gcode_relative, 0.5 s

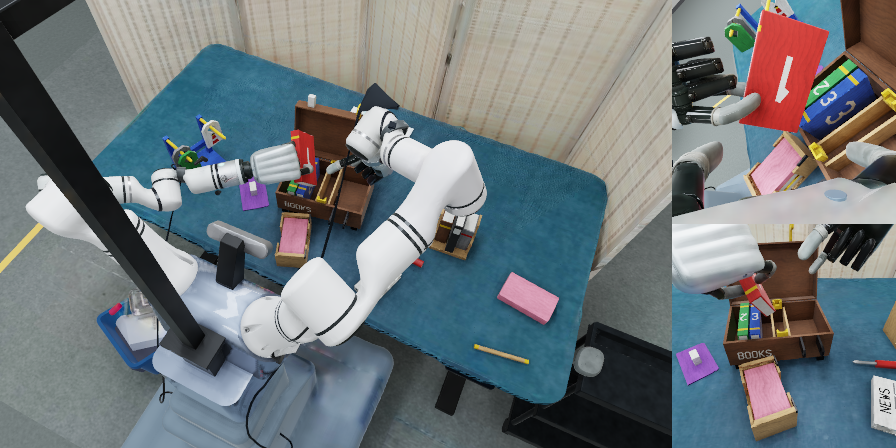R 428 -58 239, -15 79 -59, 79 -26 -55, 94, tips -5 70 143, -12 152 152, -15 87 76, -34 78 72, -51 80 66. L 400 46 212, 58 -23 -78, 24 -87 44, 21, tips 1 94 121, 21 117 148, 21 87 84, 37 78 73, 54 80 67. Camera -237 -341 1155, 48 22 -85, 42 -91 1

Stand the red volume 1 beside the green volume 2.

T1 G91 G1 X-20.7 Y-52.4 Z-22.6 A-6.7 B-2.4 C4.8 S100.4
T2 G91 G1 X6.7 Y16.3 Z-9.0 A5.8 B8.2 C-3.1 S0.0
